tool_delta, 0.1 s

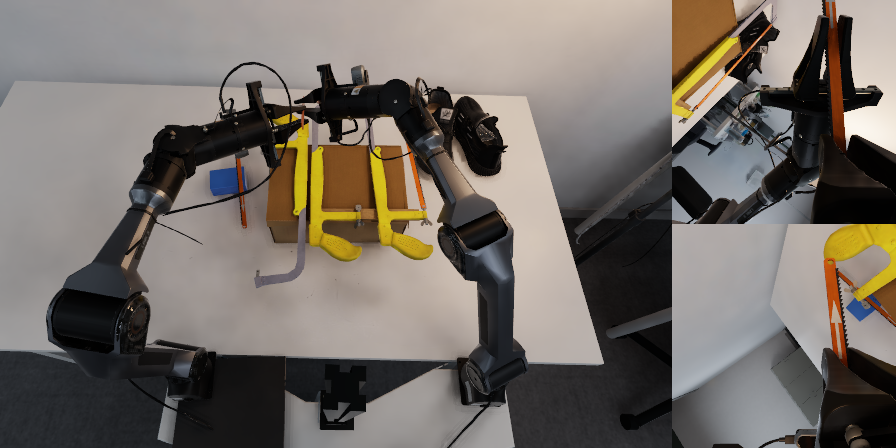R -54 588 577, -79 47 39, 18 79 -59, 12. L -54 523 491, 81 20 55, -19 -80 57, 16. Camera 886, 2 89 46, 100 -2 0

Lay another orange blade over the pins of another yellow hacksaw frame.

R504506505498500501488 L500500500499500500516
